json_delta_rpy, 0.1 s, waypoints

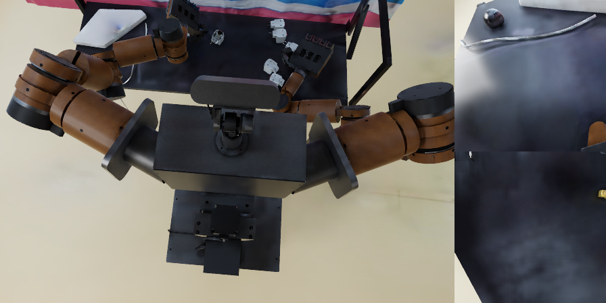R 489 -280 35, 18 -3 -98, -44 89 -11, 27, tips -95 -78 145, -87 -103 146, -64 -121 144, -37 -90 43, -19 -109 36. L 589 265 26, -13 40 -91, 85 51 10, 89, tips -94 65 156, -130 157 151, -107 179 150, -36 90 44, -19 109 34. Camera -296 -2 1281, 27 1 -96, 8 -100 1

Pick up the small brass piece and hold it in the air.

{"right": {"position": {"x": 0.0, "y": 0.0, "z": -6.0}, "rotation": {"roll": 0.2, "pitch": -0.2, "yaw": 0.2}, "grip": 0.17, "thumb": {"thumb_x": 0.0, "thumb_y": 0.5, "thumb_z": 0.5}, "index": {"index_x": 0.5, "index_y": 0.7, "index_z": -0.3}, "middle": {"middle_x": 0.2, "middle_y": 0.3, "middle_z": -0.1}, "ring": {"ring_x": -0.2, "ring_y": -0.1, "ring_z": -0.2}, "little": {"little_x": -0.5, "little_y": -0.3, "little_z": -0.8}}, "left": {"position": {"x": 0.2, "y": -0.2, "z": 0.4}, "rotation": {"roll": -0.1, "pitch": 0.0, "yaw": 0.0}, "grip": 0.58, "thumb": {"thumb_x": 0.0, "thumb_y": 0.2, "thumb_z": -0.1}, "index": {"index_x": 0.5, "index_y": -0.5, "index_z": 0.3}, "middle": {"middle_x": 0.3, "middle_y": -0.4, "middle_z": 0.1}, "ring": {"ring_x": -0.4, "ring_y": 0.3, "ring_z": -0.6}, "little": {"little_x": -0.2, "little_y": 0.2, "little_z": -0.2}}}
